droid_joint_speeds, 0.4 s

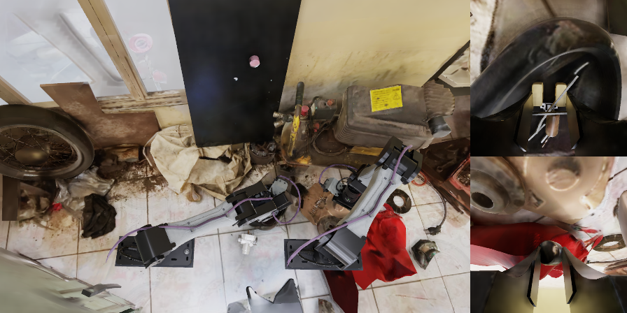R joints -39 178 80 8 10 -96, 206 -477 112, -10 -13 -99, 84 -55 -2, 27. L joints -63 202 119 22 -21 -33, 241 -143 28, 53 -24 -81, -42 -91 0, 43. Camera -43 20 1324, 36 0 -93, 2 -100 1

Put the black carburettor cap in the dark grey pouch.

[0.00, -0.01, 0.00, 0.01, 0.00, 0.00, 1.00, 0.00, -0.01, 0.01, -0.01, 0.00, 0.00, 0.35]
